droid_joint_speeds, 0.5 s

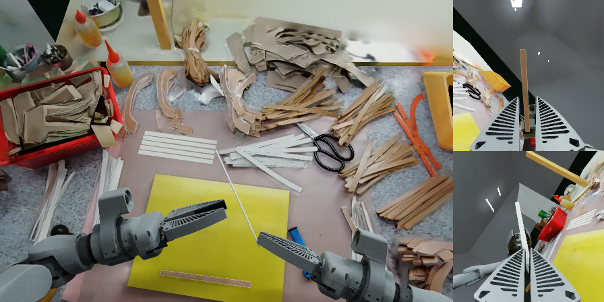R joints -90 -36 -4 -91 72 -45 55, 464 -48 168, 36 93 12, 49 -8 -87, 7. L joints 29 62 98 -86 -112 -3 -64, 506 42 212, 28 -95 17, -65 -6 76, 30. Camera 316 -8 834, 45 6 -89, 5 -100 -4

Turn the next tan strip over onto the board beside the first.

[-0.06, 0.01, 0.04, -0.04, 0.05, -0.02, -0.02, 0.97, 0.18, -0.03, -0.17, -0.01, -0.05, -0.02, 0.00, 0.73]
